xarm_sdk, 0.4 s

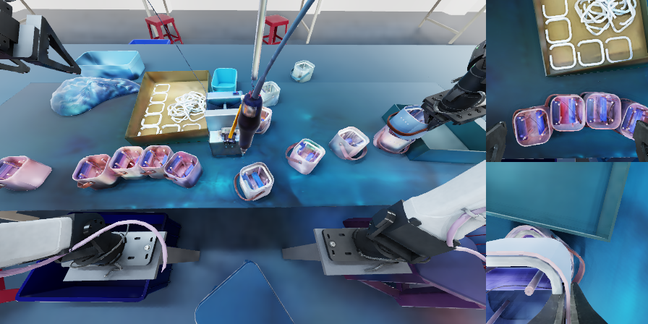R 308 -592 133, 4 -33 -94, -99 -15 1, 3. L 275 352 321, 49 1 -87, -1 -100 -2, 90. Camera -23 -1 457, 54 -2 -84, -2 -100 1
right.set_servo_cartesian([308.4, -591.8, 133.2, 179.5, -19.3, -81.1])
right.set_gripper_position(24)
left.set_servo_cartesian([274.9, 352.5, 321.0, -179.0, -29.6, -1.3])
left.set_gripper_position(850)

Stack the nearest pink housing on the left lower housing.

right.set_servo_cartesian([312.9, -594.8, 120.5, 179.5, -19.3, -80.8])
right.set_gripper_position(0)
